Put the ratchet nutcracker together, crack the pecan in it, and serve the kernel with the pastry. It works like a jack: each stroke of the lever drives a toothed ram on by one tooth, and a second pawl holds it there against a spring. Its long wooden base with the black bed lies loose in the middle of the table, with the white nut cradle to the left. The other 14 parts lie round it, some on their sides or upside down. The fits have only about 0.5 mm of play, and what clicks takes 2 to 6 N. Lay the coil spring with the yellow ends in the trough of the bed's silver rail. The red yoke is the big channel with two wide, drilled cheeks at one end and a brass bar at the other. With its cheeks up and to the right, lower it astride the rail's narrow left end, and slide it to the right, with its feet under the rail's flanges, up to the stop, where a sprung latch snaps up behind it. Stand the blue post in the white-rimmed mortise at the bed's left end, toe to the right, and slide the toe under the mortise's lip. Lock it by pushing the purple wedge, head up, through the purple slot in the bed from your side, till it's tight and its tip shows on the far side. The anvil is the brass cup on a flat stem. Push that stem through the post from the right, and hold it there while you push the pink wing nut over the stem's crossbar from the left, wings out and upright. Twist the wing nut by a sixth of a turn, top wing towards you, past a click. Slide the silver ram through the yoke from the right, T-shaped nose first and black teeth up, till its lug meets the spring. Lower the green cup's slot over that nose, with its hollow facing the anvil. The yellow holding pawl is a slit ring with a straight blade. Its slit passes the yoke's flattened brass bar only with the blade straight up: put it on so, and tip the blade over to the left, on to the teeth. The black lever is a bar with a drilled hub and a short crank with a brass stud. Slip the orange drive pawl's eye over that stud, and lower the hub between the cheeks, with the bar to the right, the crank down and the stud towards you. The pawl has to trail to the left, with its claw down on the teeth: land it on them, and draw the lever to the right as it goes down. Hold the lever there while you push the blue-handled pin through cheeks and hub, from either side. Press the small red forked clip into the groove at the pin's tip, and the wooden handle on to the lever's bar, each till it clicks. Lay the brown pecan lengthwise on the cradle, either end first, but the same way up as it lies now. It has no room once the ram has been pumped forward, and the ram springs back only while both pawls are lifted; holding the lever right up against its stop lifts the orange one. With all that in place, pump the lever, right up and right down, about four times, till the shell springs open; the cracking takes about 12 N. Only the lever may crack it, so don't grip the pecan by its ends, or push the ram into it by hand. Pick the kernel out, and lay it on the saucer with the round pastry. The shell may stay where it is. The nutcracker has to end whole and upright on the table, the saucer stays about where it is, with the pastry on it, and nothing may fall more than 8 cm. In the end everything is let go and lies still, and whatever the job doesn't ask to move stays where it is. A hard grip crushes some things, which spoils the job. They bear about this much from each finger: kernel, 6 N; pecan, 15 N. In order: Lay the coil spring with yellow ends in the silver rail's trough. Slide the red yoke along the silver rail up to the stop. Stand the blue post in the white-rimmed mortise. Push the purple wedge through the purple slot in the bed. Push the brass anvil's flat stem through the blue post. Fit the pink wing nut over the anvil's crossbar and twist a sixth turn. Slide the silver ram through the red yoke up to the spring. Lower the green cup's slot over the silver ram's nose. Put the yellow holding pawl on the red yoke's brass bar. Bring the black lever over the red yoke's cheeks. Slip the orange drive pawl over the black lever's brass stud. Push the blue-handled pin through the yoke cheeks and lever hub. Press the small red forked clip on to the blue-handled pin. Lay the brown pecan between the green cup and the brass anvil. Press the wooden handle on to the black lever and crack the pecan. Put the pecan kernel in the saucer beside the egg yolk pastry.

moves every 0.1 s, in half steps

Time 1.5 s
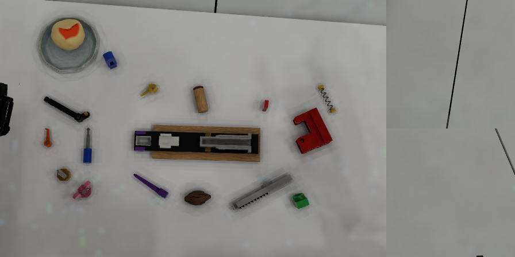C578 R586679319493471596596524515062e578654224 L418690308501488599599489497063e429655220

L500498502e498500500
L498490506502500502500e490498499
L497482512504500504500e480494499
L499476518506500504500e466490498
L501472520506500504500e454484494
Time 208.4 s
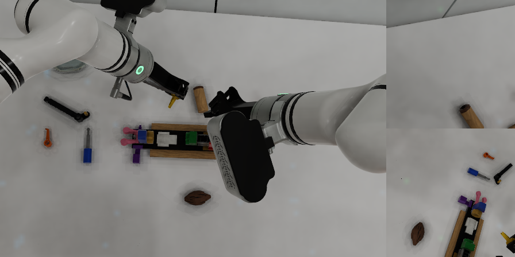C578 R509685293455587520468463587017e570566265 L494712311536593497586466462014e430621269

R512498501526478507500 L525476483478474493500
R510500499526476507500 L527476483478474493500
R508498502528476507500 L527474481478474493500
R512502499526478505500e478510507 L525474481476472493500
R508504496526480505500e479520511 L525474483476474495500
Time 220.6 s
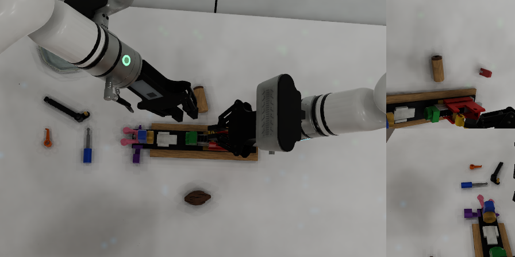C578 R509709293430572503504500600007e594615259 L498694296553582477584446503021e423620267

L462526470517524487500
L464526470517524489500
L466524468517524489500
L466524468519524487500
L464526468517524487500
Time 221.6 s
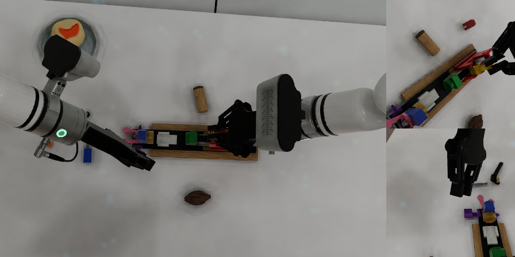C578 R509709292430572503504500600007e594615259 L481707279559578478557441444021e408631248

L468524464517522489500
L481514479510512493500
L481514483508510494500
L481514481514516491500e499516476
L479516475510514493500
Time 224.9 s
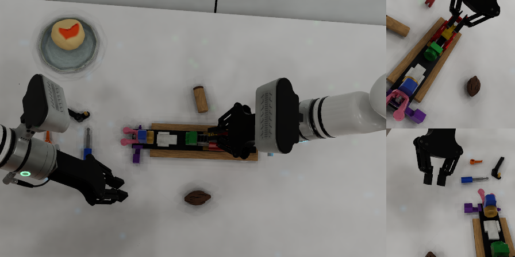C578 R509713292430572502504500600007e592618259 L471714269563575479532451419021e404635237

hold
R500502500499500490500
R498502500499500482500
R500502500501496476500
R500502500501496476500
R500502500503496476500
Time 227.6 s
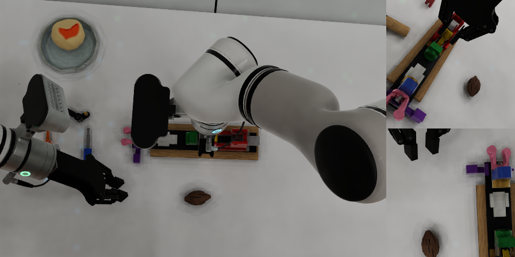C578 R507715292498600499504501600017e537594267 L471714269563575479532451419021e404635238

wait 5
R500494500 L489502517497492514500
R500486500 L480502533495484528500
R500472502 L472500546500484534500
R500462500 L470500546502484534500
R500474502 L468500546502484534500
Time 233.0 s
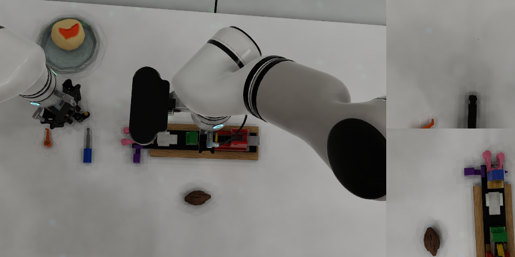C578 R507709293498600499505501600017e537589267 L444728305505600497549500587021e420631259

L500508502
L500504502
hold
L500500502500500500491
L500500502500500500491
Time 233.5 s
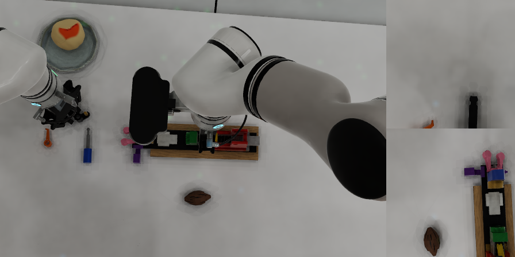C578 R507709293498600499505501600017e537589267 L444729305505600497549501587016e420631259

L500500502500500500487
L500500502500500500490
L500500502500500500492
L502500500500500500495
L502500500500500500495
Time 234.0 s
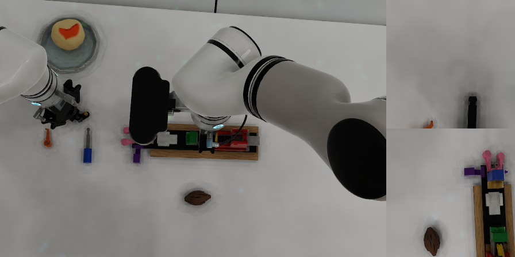C578 R507709293498600499505501600017e537589267 L444729305504600497549501587010e420631259

hold
L500502500
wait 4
L500488500
L500476500
L496470500
L494468500
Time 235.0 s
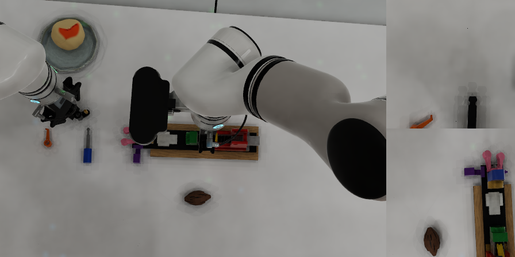C578 R507709293498600499505501600017e537589267 L445725305505600497549500587010e419630259

L494480500
L494492500
L496498498
hold
hold
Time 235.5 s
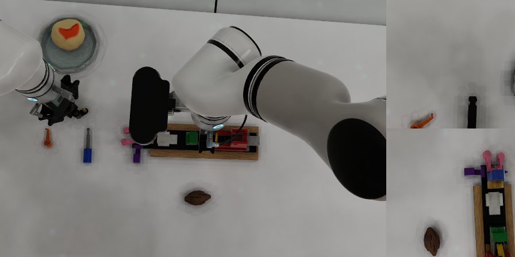C578 R507709293498600499505501600017e538589267 L445723305505600497550500587010e418629259

hold
hold
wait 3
R506470496494492508500
R510440491491484517500
R516424499489486523500
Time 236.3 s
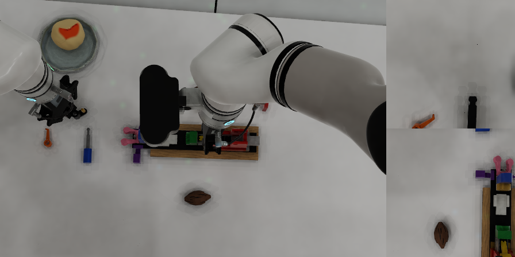C578 R507702290490599494495505600017e545584269 L444723305504600497549501587010e418629259

R516424499489486523500
R518424495489486523500
R518424493491486522500
R514456499503452520500
R508486504519418517500
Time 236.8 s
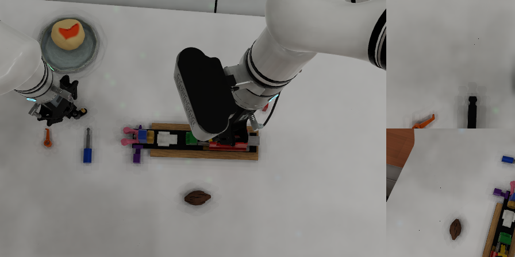C578 R510687289476596485460504592017e562578270 L444723305504600497549501587010e418629259

R506502502523408515500
R504500502523406515500
R504502502525408515500
R504504498525406513500
R504502500525406513500
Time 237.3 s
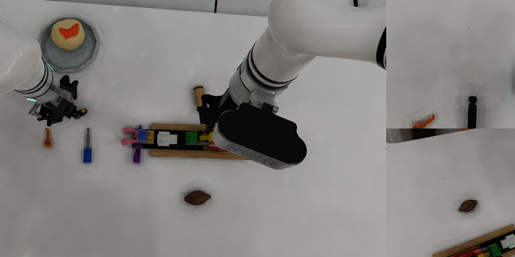C578 R510686289476596485405480524017e566582271 L444723305504600497549501587010e418629259

R504500502523406515500
R504502500523406515500
R504504500523408515500
R508504494511440517500
R513502489495474520500
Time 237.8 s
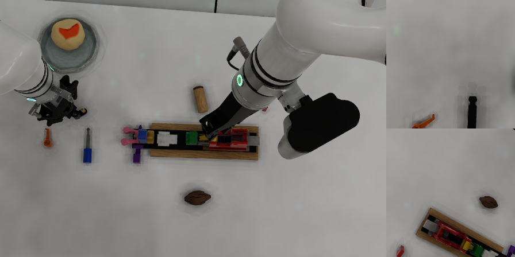C578 R510686288472594482419467452017e570587271 L444723305504600497549501587010e418629259

R514502495493494512500
R512502495495496512500
R508498492495488520500
R514500495495494514500
R512500493493494514500
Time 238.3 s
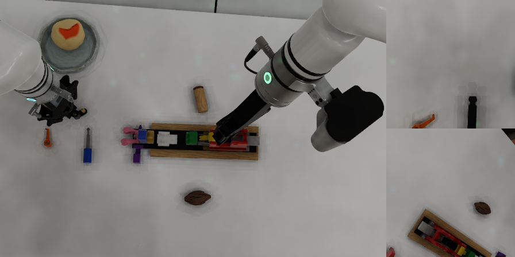C578 R513686287461589475429454447017e577593270 L444723305504600497549501587010e418629259

R510498491493488520500
R512504491495494514500
R504504494496500504500
hold
hold
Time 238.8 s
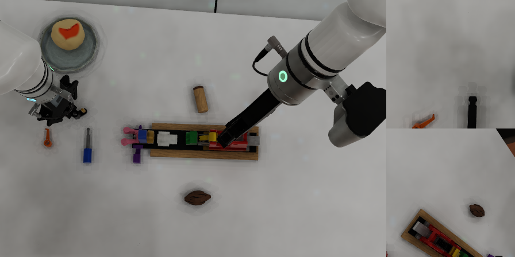C578 R514687286456585471435448445017e580597270 L444723305504600497549501587010e417629259

hold
hold
L526482493510508491491
L551462485517518483491
L553456477521520481491
L549456479521518483491
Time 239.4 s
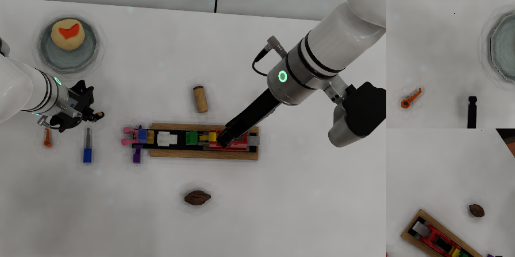C578 R514686286456585471435448445017e580597270 L455715302516598507559484580010e410630252

L551456479523518483491
L555456483523518483491
L553458481523518485491
L555456481525518485491
L557454481527518485491
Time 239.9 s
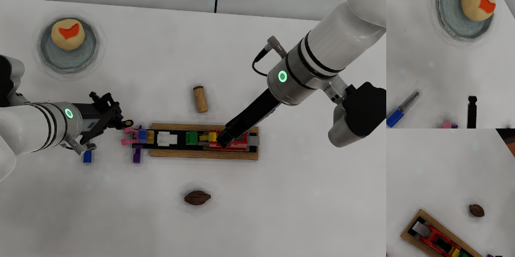C578 R514686286456585471435448445017e580597270 L470703297533591524567459562010e403631241

L557456479527516485491
L533474488530548502491
L510494495535578522491
L494496508540584530491
L498496506540584530491
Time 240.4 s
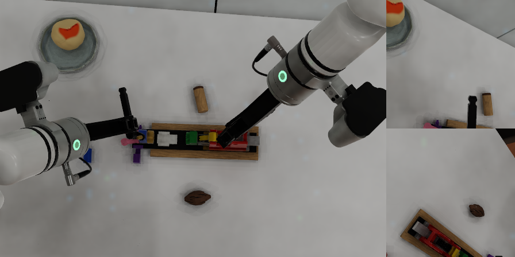C578 R514686286456585471435448445017e580597270 L476699294539587529591459502009e397625238

L498496508542584528491
L498496508540584528491
L498496508540584530491e490420547
L501492510542586528491e499416552
L524488507539556512491
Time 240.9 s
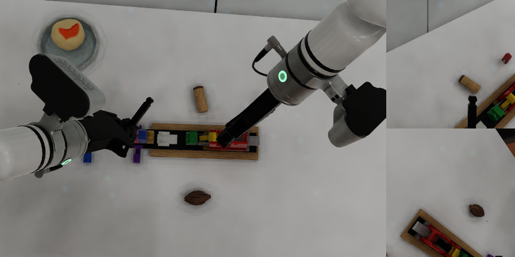C578 R514686286456585471435448445017e580597270 L476699294539586531569494428010e394612245

L550490497532526492491
L567500476527518487491
L565502475527516487491
L567498474529516486491
L565498475529514486491
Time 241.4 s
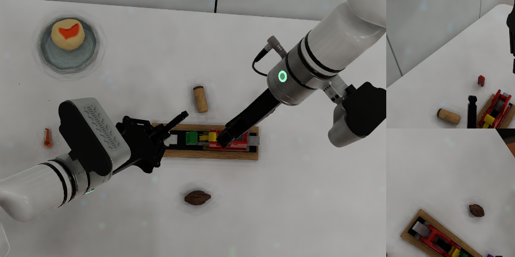C578 R514686286456585471435448445017e580597270 L490699291553572545556510418010e395626233

L543498484516508491491
L537500486514506493491
L540498490520508493491
L543498482518508491491
L526498491510504493491
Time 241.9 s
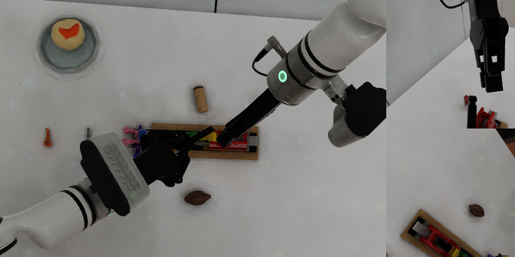C578 R514686286456585471435448445017e580597270 L499698287560562551551519416010e400636222

L522498493508504496491
L522498495512504497491
L524498493510504495491
L520498493508502496491e511512485
L518498493508502498491
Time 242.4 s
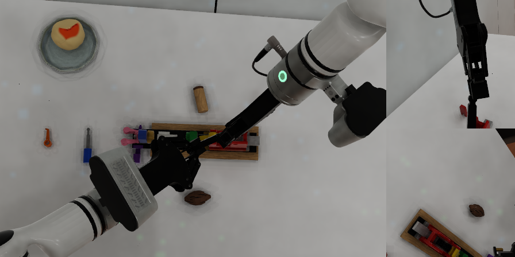C578 R514686286456585471435448445017e580597270 L504698286562556554550524417010e402640217

L518498493510504497491
L518498493508504498491
L516498495506504498491
L510496497
L504498498
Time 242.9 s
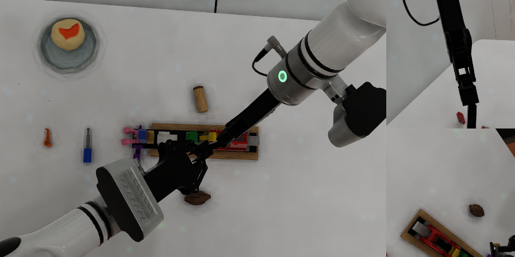C578 R514686286456585471435448445017e579597270 L506698285564553555549528417010e404642215

hold
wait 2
R492512494
R485524491
R487526491
R494522492
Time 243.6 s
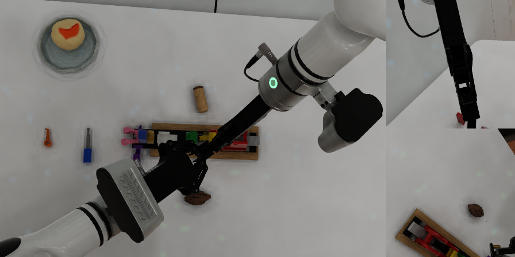C578 R511690285456585471435447445017e578599270 L506698285565553555548528417010e404642214

R494520494
R496518494
R498518494
R500512496
R498512496
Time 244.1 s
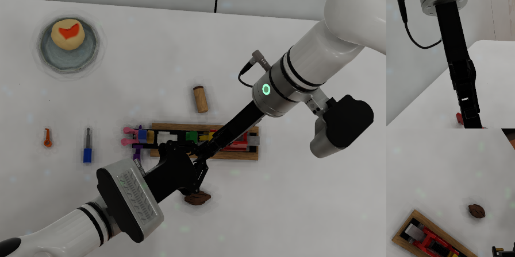C578 R510693284456585471435447445017e577601270 L506698285565553555548528417010e404642214

R496514496
R498514496
R502510498
R504506500
R504504500502500500491
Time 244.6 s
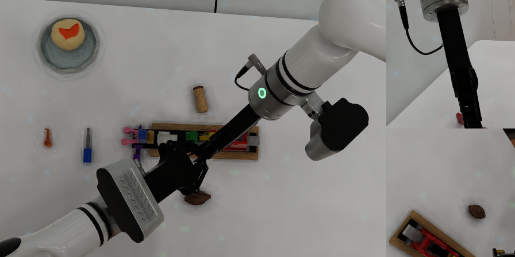C578 R509694283456585471435447445016e577602270 L506698285565553555548528417010e404642214

R504504500502500500491
R504502502500500500489
R502500500500500500491
R498500498500500500492
R500500500500500500495
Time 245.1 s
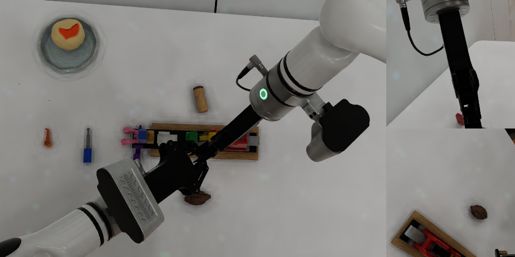C578 R509695283456585472435448445008e577602270 L507698285565552555548528417010e404642214

R500500500500500500495
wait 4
L500502500500500500514
L500502500500500500506
hold
hold
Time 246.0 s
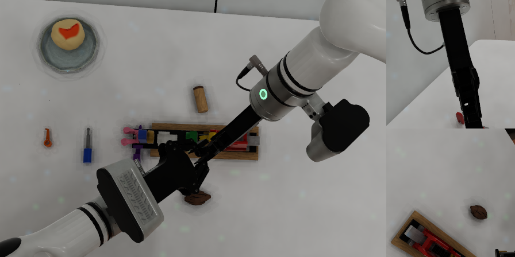C578 R509695283456585472435448445008e577602270 L506698285565553555548528417016e404641214

hold
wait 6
L492492494
L483486487
L469478476
L458472466
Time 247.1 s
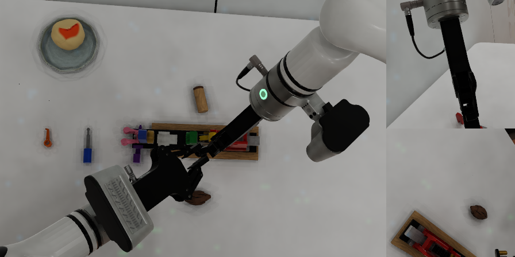C578 R509695283456585472435448445008e577602270 L503694281565552555548528417016e401639211

L469482476
L485500491
L496502498
hold
hold
R500486504504514498493 L480510501486492501505
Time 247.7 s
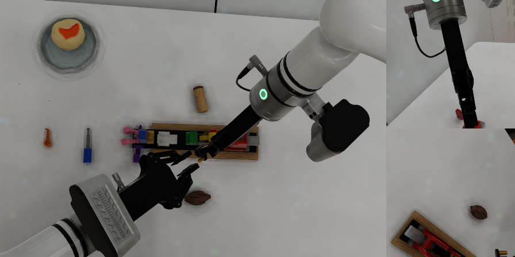C578 R509695283456585473433448446008e578601269 L500693279564553555549526417016e398635209

R502474508510530493493 L462518502472482501505
R509468516514536493493 L450524505468478504500
R509466520516534495493 L450524503470480502500
R507464520516534497493 L448524505470478504500
R505464520516534497493 L448524505470478504500
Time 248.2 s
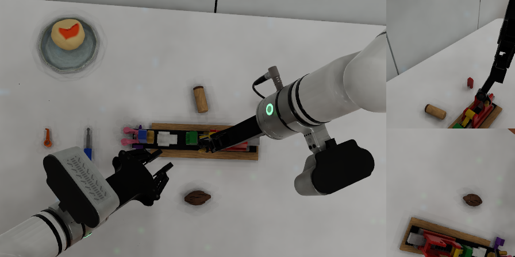C578 R510688284455589495416456468008e587587267 L488699280554568550565504424020e394630214

R503476516510518499493 L452522503472476503500
R499486512506502502493 L448524503472476505500
R500498506 L452522503474474505500e491484528
L450522505474474505500
L452520505476476505500
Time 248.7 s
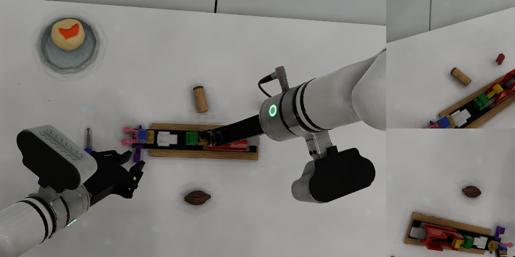C578 R510685286455589500415457470008e587581265 L476704281541581542581490442020e392627220

L450520505476472507500
L450524503476470507500
L454522500478472507500
L452522503478472507500
L454522502480470507500
